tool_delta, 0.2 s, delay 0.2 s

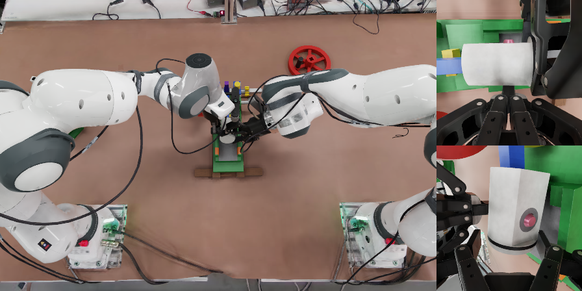R 11 926 352, -80 59 -11, 59 80 -8, 69. L -25 926 385, 12 98 -17, -2 -17 -98, 0. Camera 1042, -3 94 33, 100 3 0

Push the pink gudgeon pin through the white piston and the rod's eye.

R499499489500500500499 L463515479498500496540
